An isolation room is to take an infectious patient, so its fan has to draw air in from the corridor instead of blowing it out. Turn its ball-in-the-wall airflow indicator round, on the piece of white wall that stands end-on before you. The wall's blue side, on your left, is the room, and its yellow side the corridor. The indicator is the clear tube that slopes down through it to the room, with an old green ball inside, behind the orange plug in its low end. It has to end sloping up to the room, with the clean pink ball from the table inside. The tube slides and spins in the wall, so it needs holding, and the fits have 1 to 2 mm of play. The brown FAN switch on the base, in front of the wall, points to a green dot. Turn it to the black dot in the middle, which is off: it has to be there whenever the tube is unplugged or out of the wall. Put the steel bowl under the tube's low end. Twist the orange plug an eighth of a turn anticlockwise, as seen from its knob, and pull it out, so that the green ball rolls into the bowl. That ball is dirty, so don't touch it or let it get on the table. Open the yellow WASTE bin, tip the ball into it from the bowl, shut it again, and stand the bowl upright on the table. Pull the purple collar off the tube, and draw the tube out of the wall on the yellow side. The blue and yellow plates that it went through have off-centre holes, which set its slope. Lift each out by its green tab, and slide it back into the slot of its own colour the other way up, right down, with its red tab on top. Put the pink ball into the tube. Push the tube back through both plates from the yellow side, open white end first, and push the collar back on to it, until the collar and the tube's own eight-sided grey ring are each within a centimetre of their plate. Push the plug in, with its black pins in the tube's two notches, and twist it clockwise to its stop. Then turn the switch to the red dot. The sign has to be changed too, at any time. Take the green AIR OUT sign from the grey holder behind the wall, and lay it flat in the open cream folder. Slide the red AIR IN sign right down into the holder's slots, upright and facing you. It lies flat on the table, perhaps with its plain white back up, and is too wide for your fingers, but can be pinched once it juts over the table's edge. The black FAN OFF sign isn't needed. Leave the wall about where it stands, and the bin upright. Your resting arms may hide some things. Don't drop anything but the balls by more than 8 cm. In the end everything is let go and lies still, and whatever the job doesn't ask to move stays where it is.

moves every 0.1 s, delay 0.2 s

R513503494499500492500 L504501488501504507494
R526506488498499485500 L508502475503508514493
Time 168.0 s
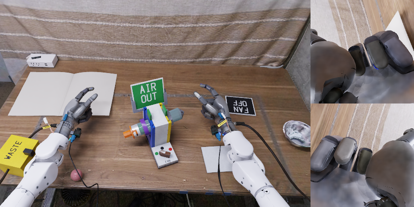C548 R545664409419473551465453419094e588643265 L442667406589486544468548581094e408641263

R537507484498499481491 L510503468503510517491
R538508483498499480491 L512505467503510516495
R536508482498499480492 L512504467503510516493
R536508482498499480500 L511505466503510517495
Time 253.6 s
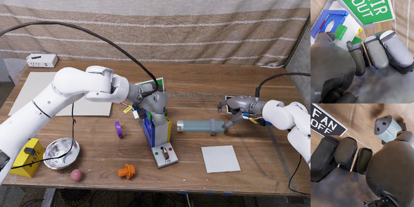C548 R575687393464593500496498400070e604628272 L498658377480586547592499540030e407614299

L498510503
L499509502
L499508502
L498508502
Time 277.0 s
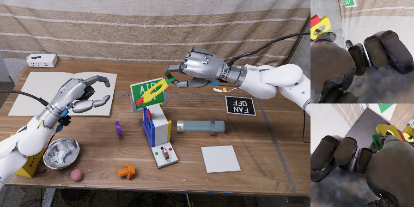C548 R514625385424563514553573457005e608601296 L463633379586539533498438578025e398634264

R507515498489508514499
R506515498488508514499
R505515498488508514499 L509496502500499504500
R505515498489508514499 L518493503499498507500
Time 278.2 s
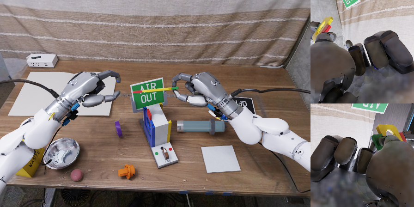C548 R517634385407531520506566425005e610615284 L472630381579550536503439579025e398634261

R503504500496503505499 L507497501
R502504499497503504499 L508496500500499502500
R501504499497503504499 L508497501500499503500
R501502499498502503499 L505497500
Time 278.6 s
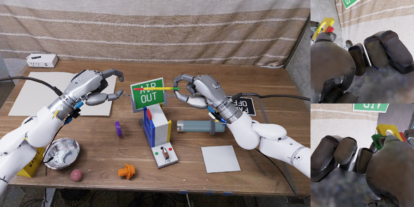C548 R518636385406525522498562422005e610616282 L475629382576553537504439579025e398634261

L502498500
hold
R502499501
R502499501
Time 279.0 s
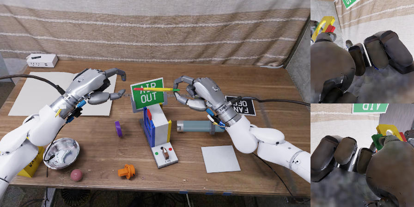C548 R518636385406524523496561421005e610617281 L476628382575554537505439579025e399635261

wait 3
L510504499501499498500
L518507498502498497500
L522509496502499496500
L516508496
L513506498
L511504500
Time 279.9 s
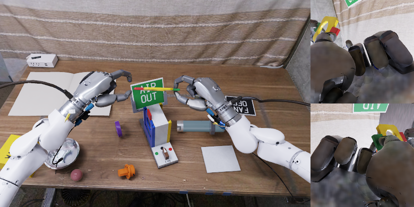C548 R518636385406524523496561421005e610617281 L483630382576550541501437577025e402638260

L511503499
L510501499
L509501500
L509501500
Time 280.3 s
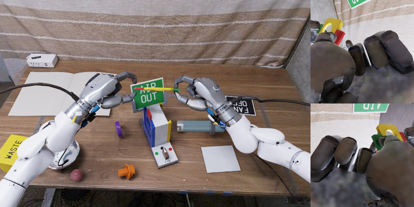C548 R518636385406524523496561421005e610617281 L486631382576550540501437578025e404640260

L509501500
L507501499
L504500499500500500473
L502501500500500500473
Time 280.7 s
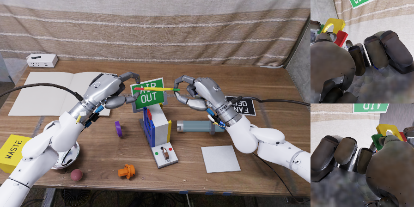C548 R518636385406524523496561421005e610617281 L488632382576550540501437577016e405640261

L501501499500500499495
L501501499
hold
hold
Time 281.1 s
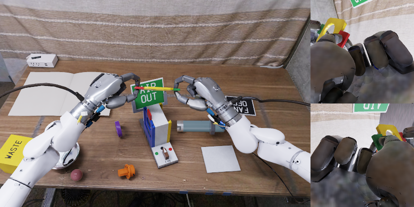C548 R518636385406524523496561421005e610617281 L488631382576550541500437577005e406640261

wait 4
R499500500500500500527
R499500500500500500527
R500500500500500500517
hold
hold
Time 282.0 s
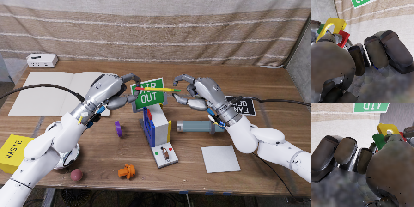C548 R518636385406524523496561421025e610617281 L489632382577550540500437578005e406640261

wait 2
R514502501
R529504503
R525504504
R527504504 L502499501501501505498
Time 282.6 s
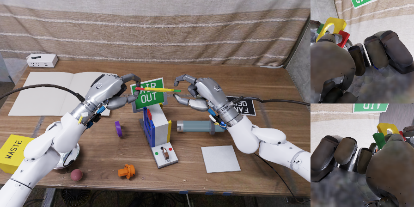C548 R523637385405523522496561421025e610616281 L489632382577550540500437578005e406640261

R531504502 L505499501502503510498
R540507506499501499500 L507496501503504512498
R528505505 L506497500503503508498
R525511505496502493506e506498492 L508497500503504510498
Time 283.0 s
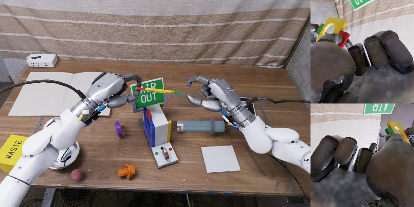C548 R534639386405524522496560420025e611615281 L490632382572557539509436577005e404639263

R526518504493504488506e512492486 L510499500503505514498
R525514503495504491500 L508496501503504511498
R520516501494504489506 L508495501503504512498
R517521501492505486506 L510499500503506516498
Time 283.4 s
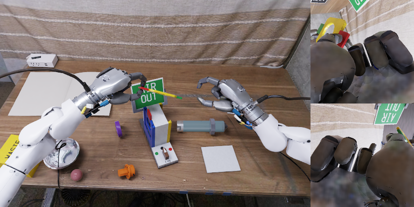C548 R543644388410536524499555417030e614612278 L493631383565565538522436574005e402635268

R520523501491506484509 L512495500505507518498
R519523501490505483506 L512494502505506519498
R519523501490505483508 L513495501505506519498
R519521502491506483506 L513494501505507518498
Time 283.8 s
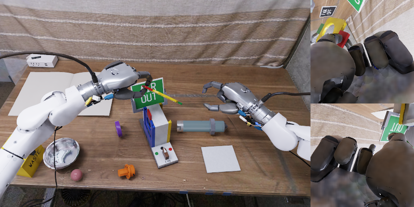C548 R550654389422557524504544410040e620606273 L497632383551578536542441569005e401630276

R519520503491506484509 L513494501505507518498
R518519503491505484507 L512495502504506518498
R518519504491505484509 L513495502504506518498
R517519505491506483506e500501499 L514494502505507518498
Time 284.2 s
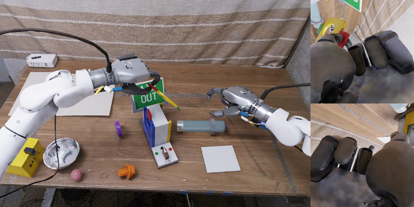C548 R559666390442579519505527404051e623600271 L501631383530588536564453561005e402622288

R516519505491506483509e498505501 L514494502505507519498
R514520504491505485507 L513495502504507519498
R512522502490505486509 L513495502504507518498
R510518504492505487506 L512495502504506516498
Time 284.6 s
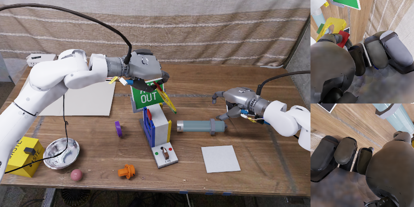C548 R566674391462592513503515401060e622600271 L506630383512591538577467554005e406615297

R504510504495503491500 L509496502503504511498
R502509504496502493506 L507497501503503509498
R504509504496502493506 L505500501502503509498
R503509503496502494500e493512506 L505499501502503508498
